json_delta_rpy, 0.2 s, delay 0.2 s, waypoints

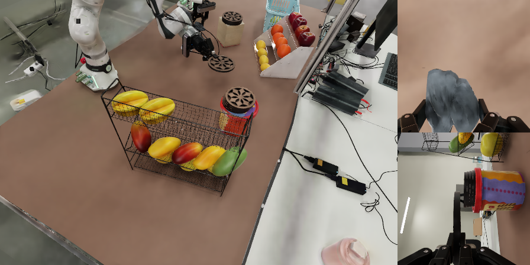R 524 -250 208, 89 -46 0, -2 -3 -100, 10. L 246 87 132, -1 -1 -100, -50 -87 1, 75. Camera 855 -1143 871, -23 54 -81, 88 47 6

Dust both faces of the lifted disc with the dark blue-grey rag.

{"right": {"position": {"x": -62.6, "y": 38.5, "z": -11.5}, "rotation": {"roll": 1.5, "pitch": -0.9, "yaw": 4.0}, "grip": 0.00}, "left": {"position": {"x": 13.4, "y": -8.3, "z": 38.5}, "rotation": {"roll": 0.3, "pitch": -0.9, "yaw": 7.5}, "grip": 0.41}}
